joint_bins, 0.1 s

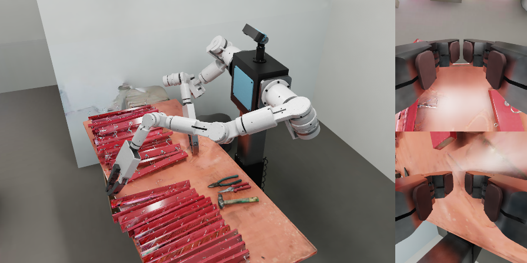R joints 130 -63 45 108 -112 82 61, 321 -80 24, 5 59 -80, -9 -80 -60, 34. L joints -151 -114 146 -28 -12 65 -58, 843 101 31, 52 3 -85, 5 -100 0, 20. Camera 871 1474 1298, -28 -78 -56, -94 34 0

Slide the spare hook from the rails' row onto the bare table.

127 131 130 127 130 128 125 89 128 128 128 128 128 128 128 49
